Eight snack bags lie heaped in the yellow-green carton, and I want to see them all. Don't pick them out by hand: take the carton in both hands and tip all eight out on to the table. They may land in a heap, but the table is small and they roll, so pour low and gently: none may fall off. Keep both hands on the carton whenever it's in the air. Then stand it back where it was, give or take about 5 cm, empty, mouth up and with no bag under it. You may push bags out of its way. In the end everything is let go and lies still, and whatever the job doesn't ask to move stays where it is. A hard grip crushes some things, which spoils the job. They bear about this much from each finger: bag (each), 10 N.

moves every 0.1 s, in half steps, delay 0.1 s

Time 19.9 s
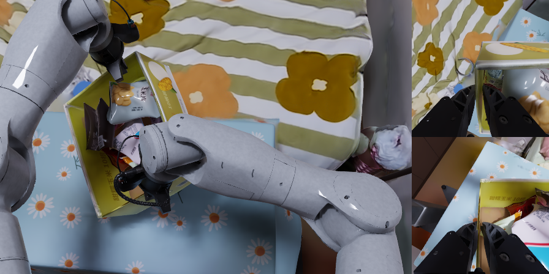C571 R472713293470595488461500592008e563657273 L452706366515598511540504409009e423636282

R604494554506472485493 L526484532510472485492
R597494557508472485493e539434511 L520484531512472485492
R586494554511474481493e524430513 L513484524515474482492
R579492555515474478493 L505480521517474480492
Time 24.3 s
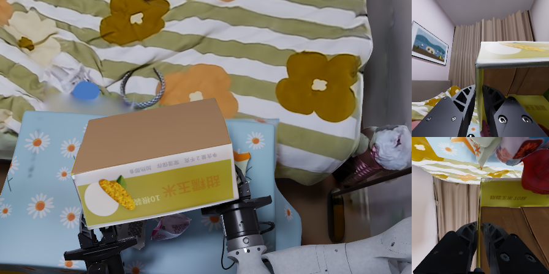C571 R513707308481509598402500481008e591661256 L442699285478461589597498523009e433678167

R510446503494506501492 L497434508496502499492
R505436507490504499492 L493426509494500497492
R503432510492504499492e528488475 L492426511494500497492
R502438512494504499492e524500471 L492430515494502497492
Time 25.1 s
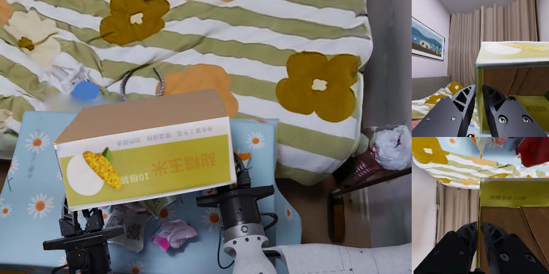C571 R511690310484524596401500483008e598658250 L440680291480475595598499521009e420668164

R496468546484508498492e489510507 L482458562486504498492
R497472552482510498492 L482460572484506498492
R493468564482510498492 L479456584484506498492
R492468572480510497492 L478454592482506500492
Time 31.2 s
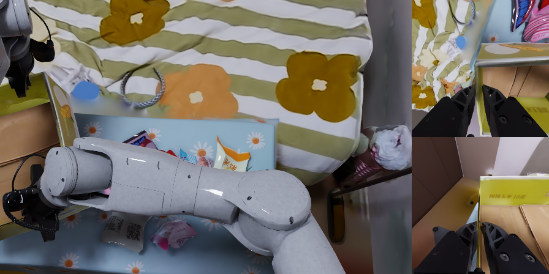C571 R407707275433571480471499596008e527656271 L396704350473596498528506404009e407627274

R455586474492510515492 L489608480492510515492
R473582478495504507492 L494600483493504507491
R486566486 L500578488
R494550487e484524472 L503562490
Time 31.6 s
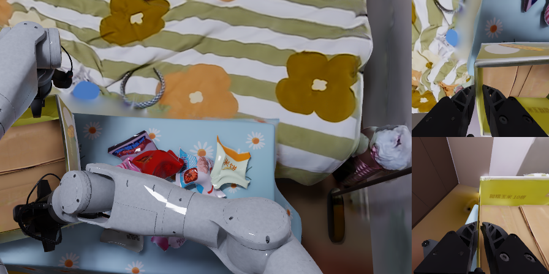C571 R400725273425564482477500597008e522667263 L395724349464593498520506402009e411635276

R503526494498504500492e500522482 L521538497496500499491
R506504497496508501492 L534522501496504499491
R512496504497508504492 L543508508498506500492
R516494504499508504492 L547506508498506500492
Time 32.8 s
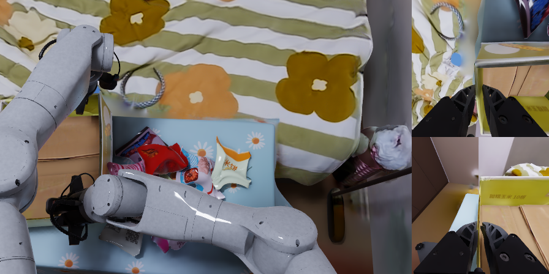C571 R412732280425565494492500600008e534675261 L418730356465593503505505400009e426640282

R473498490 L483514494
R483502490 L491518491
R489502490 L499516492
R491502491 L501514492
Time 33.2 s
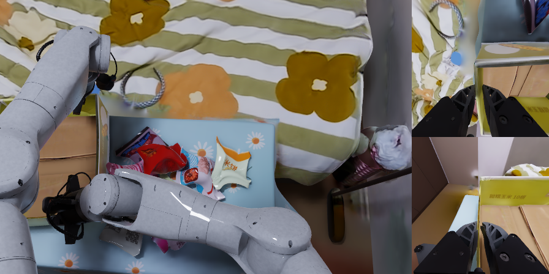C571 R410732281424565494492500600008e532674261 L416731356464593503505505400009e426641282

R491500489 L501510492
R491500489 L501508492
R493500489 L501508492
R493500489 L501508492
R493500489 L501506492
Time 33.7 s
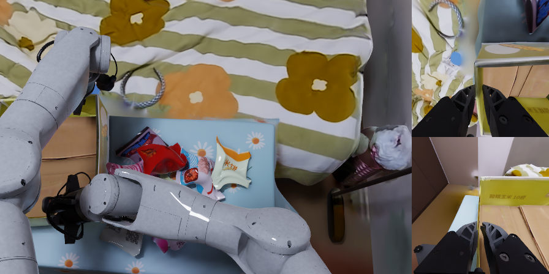C571 R410733281424564494492500600008e532674260 L416732356464593503505505400009e426642282

R493500489 L501506492
R493500489 L501506492
R493500489 L501506492
R493500489 L501506492
R493500489 L501506492
R493500489 L501506492
R493500489 L501506492
R493500489 L501506492
R493500489500500502516 L501506492498498500515
R493500489500500502516 L501506492498498500515
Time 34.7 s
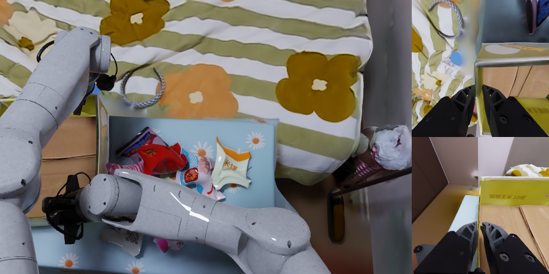C571 R410733280424564494492500600009e532674260 L416732356464593503506505400011e426642282

R495484493500500500527 L501498492498498500527
R494464501500500502518 L501486496500500500518
R496440503502500502524 L498466500500500502524
R503428506502500502517 L498452500500498502517
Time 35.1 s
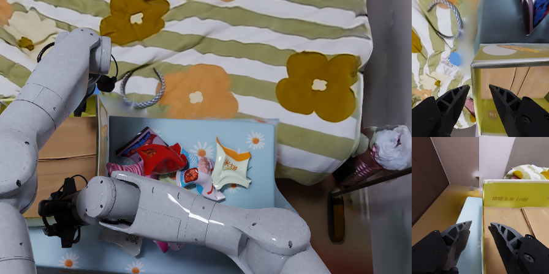C571 R409730278424565493492501600042e532674261 L416731355464593502506504400042e425640282

R513408510501500504532 L502434498501498506532
R527400512502502502525 L505420493501500510525
R557402514502504502513 L517418482502502512513
R583410515502506502500 L520422472502500516500
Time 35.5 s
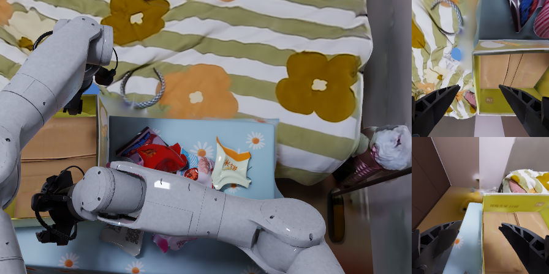C571 R414712278424565493492502600077e539672264 L417718353459591501506504400077e421632282

R610432523502508502500 L525440467500502514500
R624446523504508503500 L524452469502502512500e500442498
R636466526502508500500 L513470476501500510500e506450499
R638476525502508502500 L506476487501502510500
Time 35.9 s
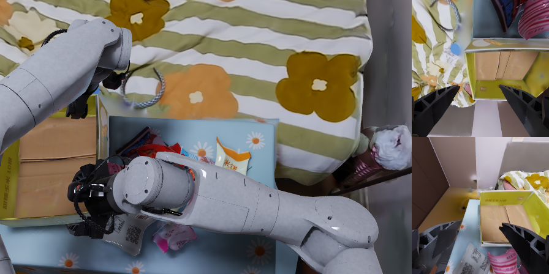C571 R436700282424564497496501600078e560670264 L422707346451587502506506400078e419622281

R640486527502510500500 L503488492
R638488525500508500500 L502494498
R637490529500508500500 L500496500e512478502
R641494531502510500500 Le514474502
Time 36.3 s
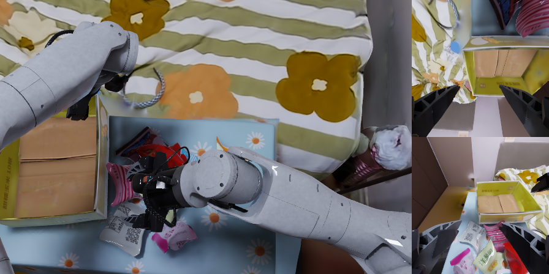C571 R465697286423564500501501600078e585665256 L423706345449586502505505400078e420619281

R639498529502508500500 L494492503
R641500529502508500500
R641500533502510498500e572462417
R641502531500510498500e557464419 Le514478502
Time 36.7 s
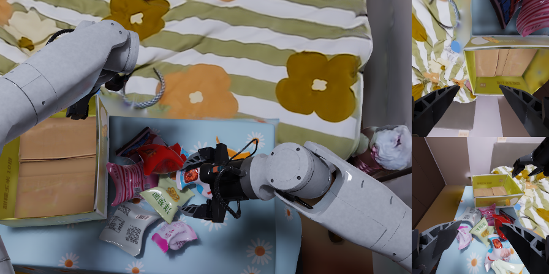C571 R493697291423564504506501600078e605655242 L423705345448585503505506400078e421617281

R626504527500510500500 Le516476502
R617506528500512498500 L496494503
R580502519500508498500
R551502513
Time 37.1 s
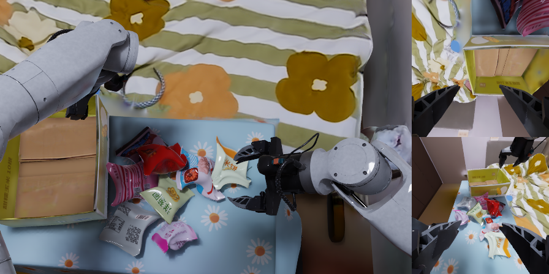C571 R517698296424564508511501599078e614648230 L422705345448585503505506400078e423614281

R522498505
R509498505 Le510486501
R500496502 Le508488501
R500496502 L496498501
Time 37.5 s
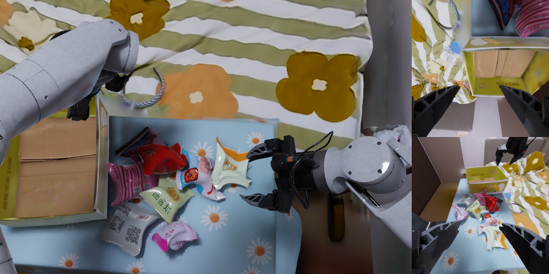C571 R522698297424565509512501599078e615646228 L423705345448586502505506400078e424613281

R500496502
R500496502
hold
hold
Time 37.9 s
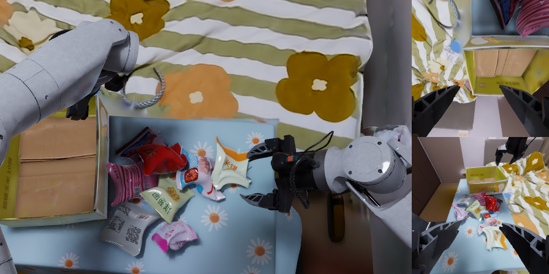C571 R522698297424565509512501599078e615646228 L422705345448585502505506400078e424613281

hold
hold
hold
hold
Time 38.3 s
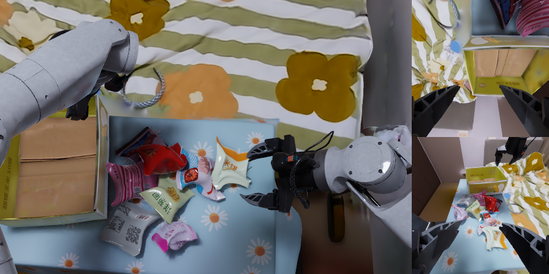C571 R522698297424564509512501599078e615646227 L422705345448585502505506400078e424613281

hold
hold
hold
hold
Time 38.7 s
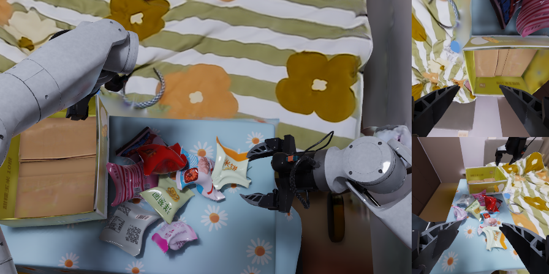C571 R522698297424564509512501599078e615646227 L422705345448585502505506400078e424613281

hold
hold
hold
hold
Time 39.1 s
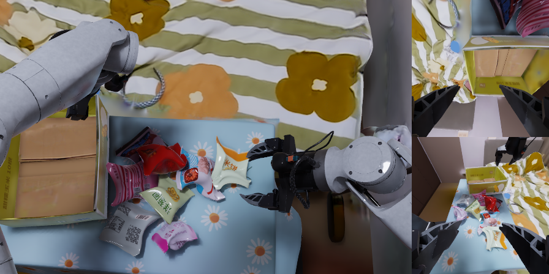C571 R522698297424564509512501599078e615646227 L422705345448585502505506400078e424613281

done
